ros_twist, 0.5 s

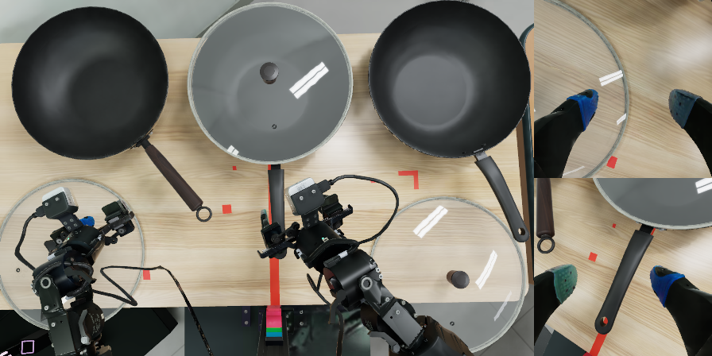R 305 -26 182, 51 43 -74, 41 -88 -23, 66. L 299 315 108, 47 7 -88, 40 -91 14, 65. Camera 294 -9 851, 9 1 -100, -2 -100 -2

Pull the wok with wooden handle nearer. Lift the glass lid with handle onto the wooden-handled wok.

right_twist: {linear: {x: 0.014, y: 0.137, z: -0.038}, angular: {x: 0.23, y: 0.21, z: 0.16}}
right_gripper: {position: 0.066}
left_twist: {linear: {x: -0.097, y: 0.106, z: -0.010}, angular: {x: 0.16, y: -0.10, z: -0.27}}
left_gripper: {position: 0.066}
